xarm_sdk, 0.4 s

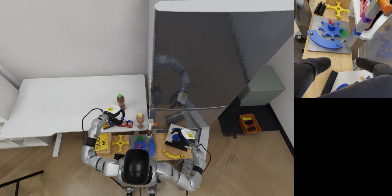R 262 -236 127, 13 74 -66, 96 7 27, 45, tips -19 92 191, -20 151 199, -18 100 111, -38 101 108, -57 105 101. L 360 137 197, -6 -55 -84, 96 -25 9, 21, tips 10 102 189, 12 139 193, 12 102 112, 31 108 109, 50 113 101. Camera -126 -32 1278, 53 0 -85, 4 -100 2
right.set_servo_cartesian([261.8, -236.1, 126.6, 157.5, -44.1, 110.5])
right.set_gripper_position(374)
right.move_thumb(-18.5, 92.3, 191.4)
right.move_index(-19.7, 151.1, 198.5)
right.move_middle(-18.3, 100.5, 110.9)
right.move_ring(-37.6, 101.5, 107.5)
right.move_little(-56.8, 105.3, 101.4)
left.set_servo_cartesian([359.7, 137.4, 196.6, 173.6, 32.8, 72.1])
left.set_gripper_position(172)
left.move_thumb(9.9, 101.7, 189.0)
left.move_index(11.6, 138.8, 193.2)
left.move_middle(12.3, 102.1, 112.1)
left.move_ring(31.4, 108.0, 109.2)
left.move_little(49.6, 113.3, 101.3)

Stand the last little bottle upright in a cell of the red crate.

right.set_servo_cartesian([261.9, -235.9, 126.6, 157.5, -44.1, 110.5])
right.set_gripper_position(412)
right.move_thumb(-18.5, 92.9, 191.2)
right.move_index(-19.7, 151.0, 198.5)
right.move_middle(-18.3, 100.5, 111.0)
right.move_little(-56.8, 105.4, 101.3)
left.set_servo_cartesian([392.2, 176.4, 182.2, 170.4, 32.4, 79.1])
left.set_gripper_position(0)
left.move_thumb(9.9, 101.6, 189.1)
left.move_index(11.6, 138.7, 193.1)
left.move_little(49.6, 113.3, 101.2)
